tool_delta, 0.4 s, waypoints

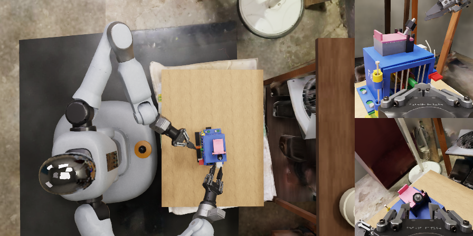R 213 1641 -196, 28 52 80, 75 40 -52, 33. L 126 1753 -127, 76 36 -55, -55 -11 -83, 0. Camera 1992, 2 100 1, 100 -2 0

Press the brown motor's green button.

R511517446499501500501 L488497511500500498500
